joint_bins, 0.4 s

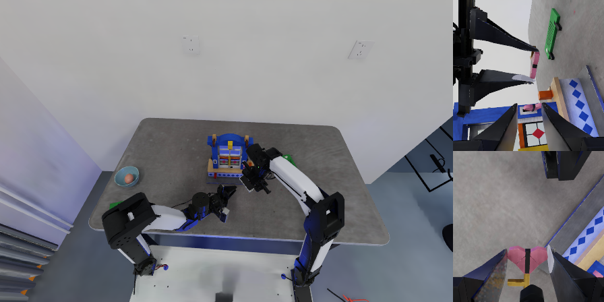R joints 31 103 92 -67 -6 -99, 322 -99 145, 7 18 -98, 77 62 17, 37. L joints -51 94 28 59 -3 91, 288 -24 156, 66 -73 -15, -11 10 -99, 23. Camera -105 -5 890, 64 3 -77, 5 -100 1

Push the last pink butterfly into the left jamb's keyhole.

129 130 133 124 126 121 0 118 141 134 138 116 145 68
